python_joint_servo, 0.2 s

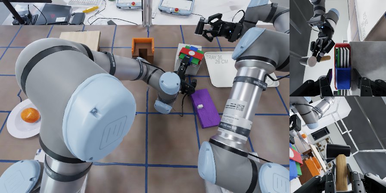R joints 68 -24 35 15 -34 92, 685 -266 238, -14 96 24, 45 -15 88, 25. L joints -131 -129 -97 -134 -104 270, 555 -206 132, 89 -46 -1, -1 0 -100, 46. Camera 4 -2 725, 49 2 -87, 2 -100 -1
right.servo_j([1.186, -0.424, 0.619, 0.255, -0.588, 1.614])
right.gripper.move(0.025)
left.servo_j([-2.294, -2.243, -1.687, -2.347, -1.823, 4.711])
left.gripper.move(0.046)

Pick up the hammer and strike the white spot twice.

right.servo_j([1.184, -0.414, 0.597, 0.267, -0.590, 1.614])
right.gripper.move(0.000)
